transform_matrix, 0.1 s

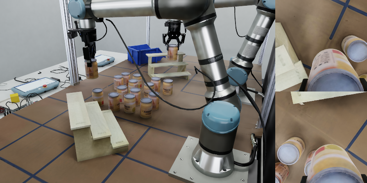R 391 -239 279, 0 0 -100, -82 -57 0, 65. L 652 243 274, -1 0 -100, 41 -91 0, 64. Camera -47 1052 593, 43 -80 -41, -88 -47 0
right matrix: 0.571 -0.821 0.003 0.391 -0.821 -0.571 -0.002 -0.239 0.003 -0.001 -1.000 0.279; gripper: 0.065
left matrix: 0.912 0.411 -0.005 0.652 0.411 -0.912 0.001 0.243 -0.004 -0.003 -1.000 0.274; gripper: 0.064

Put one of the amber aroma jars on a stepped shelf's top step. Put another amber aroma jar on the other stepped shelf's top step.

right matrix: 0.572 -0.820 0.001 0.391 -0.820 -0.572 -0.002 -0.239 0.003 0.000 -1.000 0.279; gripper: 0.025
left matrix: 0.912 0.411 -0.002 0.641 0.411 -0.912 0.002 0.358 -0.001 -0.003 -1.000 0.268; gripper: 0.024
